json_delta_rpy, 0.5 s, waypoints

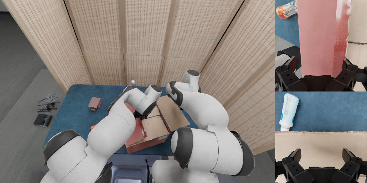R 466 -346 261, 0 0 -100, -94 -34 0, 85. L 319 -20 247, -16 36 -92, 32 -86 -40, 85. Camera -90 -44 1080, 63 1 -78, 4 -100 2

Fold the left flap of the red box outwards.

{"right": {"position": {"x": -2.3, "y": 7.9, "z": 0.0}, "rotation": {"roll": -0.3, "pitch": 0.1, "yaw": -0.3}}, "left": {"position": {"x": -33.9, "y": 108.9, "z": 70.0}, "rotation": {"roll": -2.3, "pitch": -2.4, "yaw": -1.5}}}
